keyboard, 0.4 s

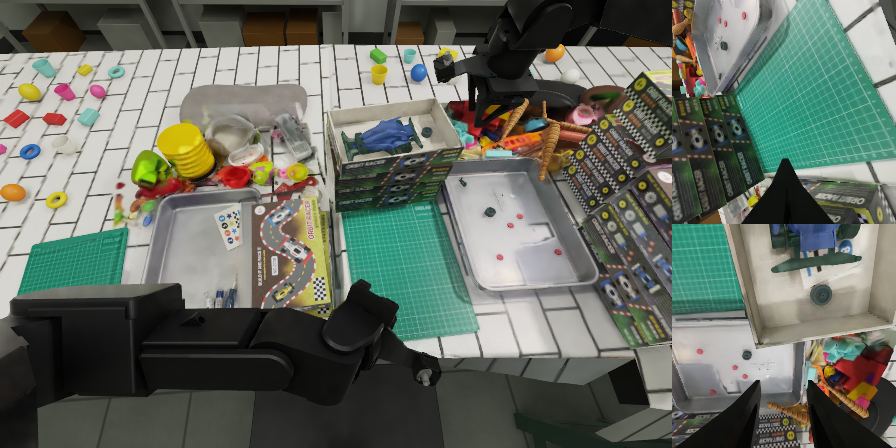R 241 356 415, -2 100 6, -6 -7 100, 35. L 71 468 121, 47 69 55, -31 71 -63, 0. Base. Camera 580, -1 87 49, 100 1 0

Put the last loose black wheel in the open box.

R> d40 f13 s25 k1 q2 l1 B 0 0 -0.1
